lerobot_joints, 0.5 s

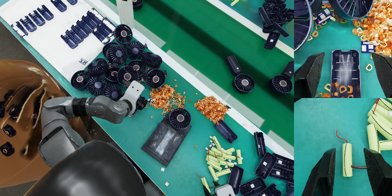R joints 12 -68 -2 -7 28 10 57, 202 -223 50, 30 59 -75, 89 -46 -1, 33. L joints -12 54 -24 -36 -91 30 69, 265 173 52, 67 12 -73, 17 -99 -1, 59. Camera 117 -10 708, 23 23 -95, 70 -72 0
{"right_j1.pos": 11.9, "right_j2.pos": -68.4, "right_j3.pos": -2.2, "right_j4.pos": -7.0, "right_j5.pos": 27.8, "right_j6.pos": 9.6, "right_j7.pos": 56.9, "right_grip.pos": 40, "left_j1.pos": -12.1, "left_j2.pos": 54.3, "left_j3.pos": -23.6, "left_j4.pos": -36.1, "left_j5.pos": -91.1, "left_j6.pos": 30.3, "left_j7.pos": 69.2, "left_grip.pos": 72}

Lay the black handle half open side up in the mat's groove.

{"right_j1.pos": 11.9, "right_j2.pos": -68.4, "right_j3.pos": -2.2, "right_j4.pos": -7.0, "right_j5.pos": 27.8, "right_j6.pos": 9.6, "right_j7.pos": 56.9, "right_grip.pos": 39, "left_j1.pos": -12.1, "left_j2.pos": 54.1, "left_j3.pos": -23.9, "left_j4.pos": -36.5, "left_j5.pos": -91.1, "left_j6.pos": 30.3, "left_j7.pos": 69.3, "left_grip.pos": 70}
